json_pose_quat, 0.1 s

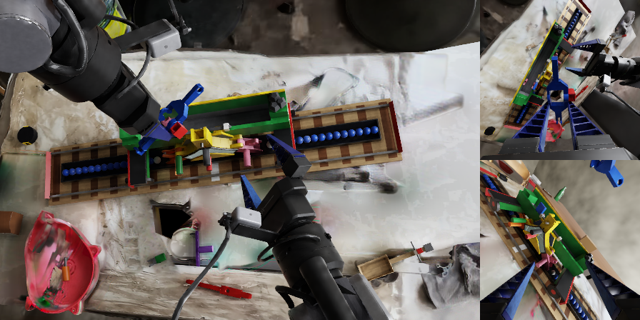R 351 -97 98, 83 51 -21, 50 -52 69, 103. L 361 23 247, -9 -27 -96, -73 -64 24, 36. Camera 142 -205 855, 26 17 -95, 3 -99 -17
{"right": {"position": [0.351, -0.097, 0.098], "rotation": [0.073, 0.609, 0.483, 0.625], "gripper": 0.103}, "left": {"position": [0.361, 0.023, 0.247], "rotation": [0.142, 0.905, -0.401, 0.015], "gripper": 0.036}}

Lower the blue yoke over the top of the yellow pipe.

{"right": {"rotation": [0.073, 0.608, 0.484, 0.625]}, "left": {"position": [0.366, 0.022, 0.205], "rotation": [0.055, 0.850, -0.523, 0.043], "gripper": 0.000}}
